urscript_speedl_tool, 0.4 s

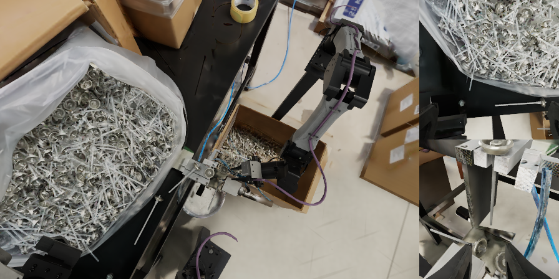R 87 802 73, -93 36 -6, -8 -3 100, 27. L -304 470 -122, -41 88 26, 52 -1 86, 90. Camera 783, 0 97 24, 100 0 0

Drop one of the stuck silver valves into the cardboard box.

speedl(in_tool([-0.032, -0.018, 0.086, -0.08, 0.12, 0.02]), a=5) # right
rq_move(180) # right
speedl(in_tool([0.000, 0.000, 0.000, 0.00, 0.00, 0.00]), a=5) # left
rq_move(0) # left
